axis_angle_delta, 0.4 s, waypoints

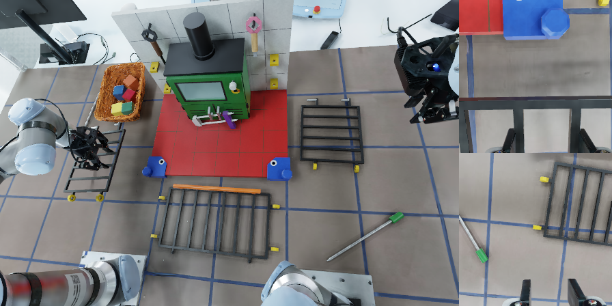R 466 -492 390, 0 0 -100, 99 11 0, 35. L 439 399 143, -4 -10 -99, -100 1 3, 55. Camera 160 -198 895, 37 18 -91, 7 -98 -16

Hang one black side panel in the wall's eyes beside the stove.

right position: 0.0 0.0 0.0; gripper: 3.5
left position: 6.3 -6.2 10.2; rotation: -1.00 -0.03 0.03 33.1; gripper: 1.4
